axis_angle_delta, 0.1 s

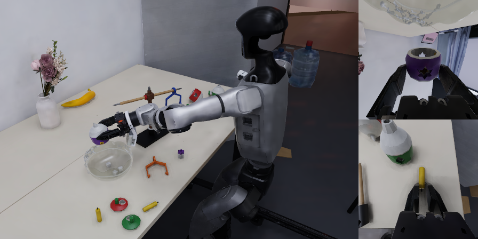R 235 -431 11, 71 8 -70, 12 -99 1, 12. L 391 327 159, 68 68 -27, -71 70 -4, 60. Camera -264 889 718, 46 -72 -52, -84 -54 0

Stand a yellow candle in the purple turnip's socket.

right position: -0.2 0.1 1.2; rotation: -0.79 0.53 0.30 0.6; gripper: 0.0
left position: -0.5 -0.7 -0.1; rotation: -0.85 0.47 0.22 3.6; gripper: 4.5
